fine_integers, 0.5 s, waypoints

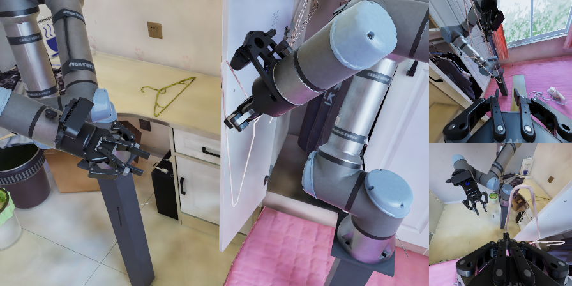R -180 -89 572, 18 63 -76, 98 -21 5, 4. L -257 86 460, 27 -86 -43, -95 -18 -24, 41. Camera -686 -273 974, 70 30 -65, 40 -92 0
-18006,-8902,57220,-20207,-16664,-8028,355,-25700,8631,46047,16561,-15950,12692,4101

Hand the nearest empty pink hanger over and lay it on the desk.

-22823,-10656,58326,-19270,-16219,-8029,0,-25700,8631,46047,16560,-15939,12707,4049
